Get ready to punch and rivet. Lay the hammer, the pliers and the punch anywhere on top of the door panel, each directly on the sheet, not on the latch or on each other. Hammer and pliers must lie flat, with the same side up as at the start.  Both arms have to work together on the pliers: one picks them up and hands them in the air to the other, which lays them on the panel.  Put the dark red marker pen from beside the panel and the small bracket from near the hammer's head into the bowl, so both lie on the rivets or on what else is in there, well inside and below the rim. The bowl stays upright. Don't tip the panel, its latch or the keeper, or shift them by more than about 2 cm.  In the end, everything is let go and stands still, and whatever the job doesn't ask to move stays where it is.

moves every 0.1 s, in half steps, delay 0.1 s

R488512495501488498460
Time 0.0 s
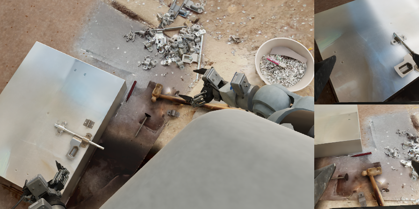C572 R523739351427554542551502586102e636654267 L411744279454558567582498557101e498689156

R478524489501478496460
R472534490502470494460
R469540487502464494460
R469542490501464493470
R469542490501464493482
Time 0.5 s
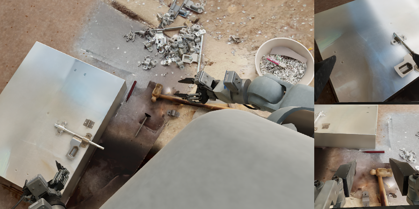C572 R517746347421557524529499596042e635656280 L411744279454558567582498557101e498689156

R469540490502464494494
R471540491502464494500
R471540491502464494500
R471538491502464494500
R471540491502466494500
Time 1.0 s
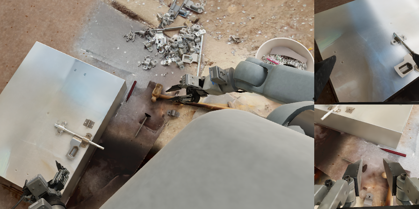C572 R508755344421561498495496600031e628661298 L411744279454558567582498557101e498689156

R470538493502466494500
R469538490501464493500
R470538493502464494500
R467538493502464494500
R468538491502464494500
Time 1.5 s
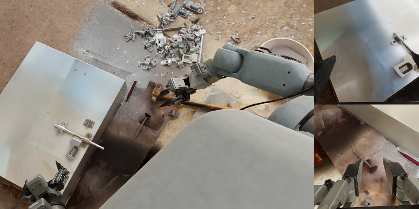C572 R501765340429565474462496592031e615670311 L411744279454558567582498557101e498689156

R467536493502466494500
R468540491502466494500
R468540491502464494500
R470540493501466493500
R474538494501468493500
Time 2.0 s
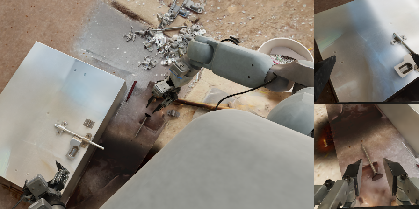C572 R493775336445569454433497575031e596679320 L411744279454558567582498557101e498689156

R480534493501474496500
R485528496501480496500
R496518499500488497500
R496514499501490498500
R500518497500488497500e473494519
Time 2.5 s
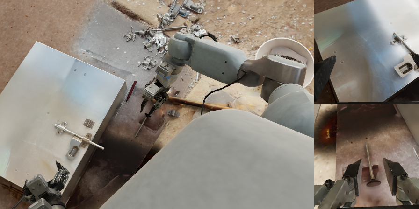C572 R489781335457571445420499560031e581683325 L411744279454558567582498557101e498689156

R494516492500488497500e470494520
R497516497503490497500
R497514495501490498500
R497514495500490497500
R497512497500492497500
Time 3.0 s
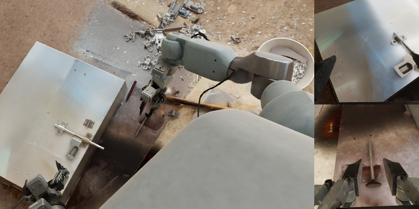C572 R488785333464572441415500552031e574682328 L411744279454558567582498557101e498689156

R500506500
Re499492510
Re502492510
hold
hold
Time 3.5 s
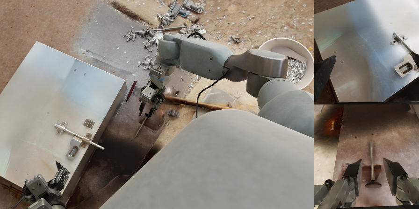C572 R488786333466573440413501550031e571682330 L411744279454558567582498557101e498689156

hold
hold
hold
hold
hold
hold
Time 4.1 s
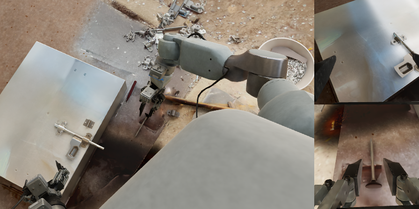C572 R488786333466573440413501550031e571682329 L411744279454558567582498557101e498689156

hold
R495524493
R492550485
R495554481
R497546487
R498532496500502500500
R498522493
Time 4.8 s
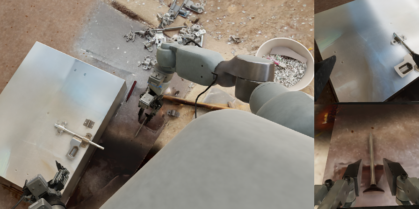C572 R486796330466573440413500550031e564685327 L411744279454558567582498557101e498689156

R503514497
R500510497
R498504499500500500470
R498502499501500498470
R498500499500500500481
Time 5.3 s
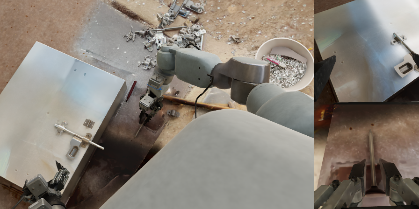C572 R486799330465573441414500551013e561685327 L411744279454558567582498557101e498689156

hold
hold
hold
R500484497
R501468498
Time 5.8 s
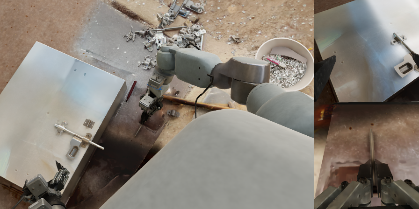C572 R486798330465573441414500551005e563685327 L411744279454558567582498557101e498689156

R500446500
R496432499
R494454498e534480515
R493482496e511488512
hold
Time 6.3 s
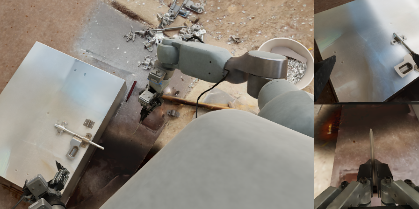C572 R486787330465572440414500551005e572682329 L411744279454558567582498557101e498689156

hold
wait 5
R479478506501508498496
R458454512500516500496
R439432514500520503496
R432426516502524501496
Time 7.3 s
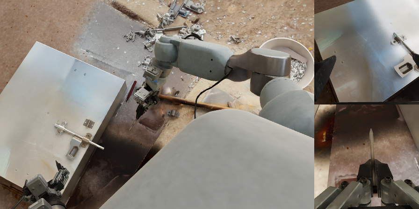C572 R481782332461573444418501558005e573681330 L411744279454558567582498557101e498689156

R421430517500524503496
R412436518500524503496
R416458519500522503496
R421472517500520503496
R435484516500518500496
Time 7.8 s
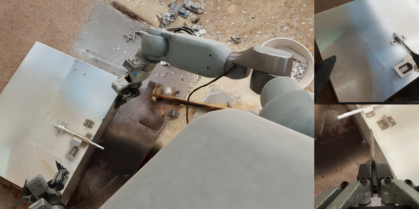C572 R461768337450573454433500574005e573681331 L411744279454558567582498557101e498689156

R435492518499516502496
R430500522499518502496
R434504520500518500496
R443514518500514500496
R453522518500510500496
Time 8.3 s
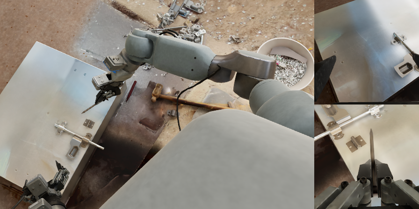C572 R444767341443572462445500583005e563683329 L411744279454558567582498557101e498689156

R464524514500508497496
R474520512501506498496
R484522507
R492524504
R495522503498502499496
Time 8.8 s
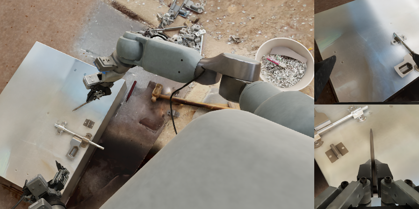C572 R436772343441573465449500586005e554684328 L411744279454558567582498557101e498689156

R495518503
R496516502
R496516502
R496516502
R496514502
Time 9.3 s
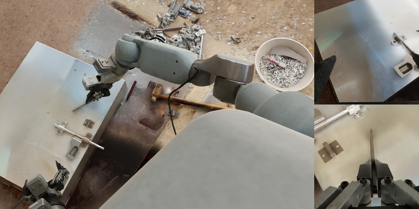C572 R435775344441573465450501587005e550685327 L411744279454558567582498557101e498689156

R500508500500500500521
R502504501500500500521
R503504500500500500516
R503504500500500500505
hold
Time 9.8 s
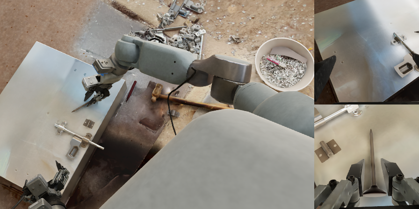C572 R434776344441572465450500587024e549685327 L411744279454558567582498557101e498689156

hold
hold
hold
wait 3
R503466503500504500500
R506430505500508500500
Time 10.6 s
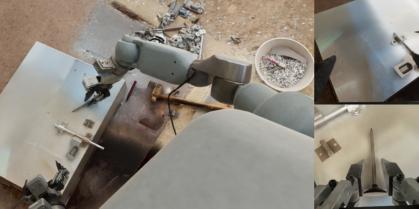C572 R435776344441573466451501587024e551685327 L411744279454558567582498557101e498689156

R532420509500518503500
R557428506500524506500
R577466499500520503511
R568486497500514503511
R567496498500514503508
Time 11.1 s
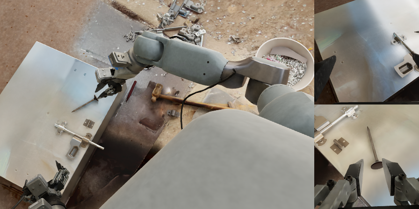C572 R448764347435572477466500594030e573685325 L411744279454558567582498557101e498689156

R543498502500508500500
R544500500500508500500
R554494504500512503500
R576504506500514500500
R544500500500508500500
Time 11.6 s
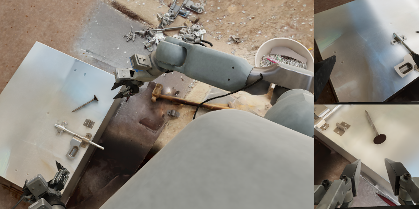C572 R463764349432572484477500597035e589683320 L411744279454558567582498557101e498689156

R541498501499510502500
R556498505499514502500
R574504508500514500500
R543500502499508502500
R543504502500508500500
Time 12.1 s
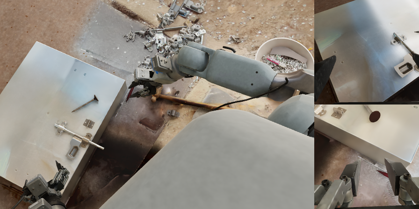C572 R477765351431572491488500599035e602680314 L411744279454558567582498557101e498689156

R555506507502514501500
R573512506500516500500
R544506500497508500500
R540514505499510502500
R550522508500514503500
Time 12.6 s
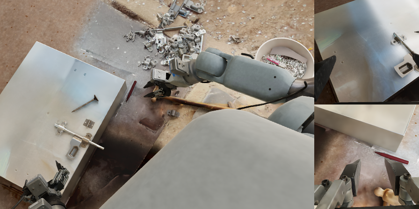C572 R489767353430571499498500600035e611676308 L411744279454558567582498557101e498689156

R570536504498516499500
R544522503498510499500
R539526507500510500500e509504474
R544536510502514501500
R555550507498516499500
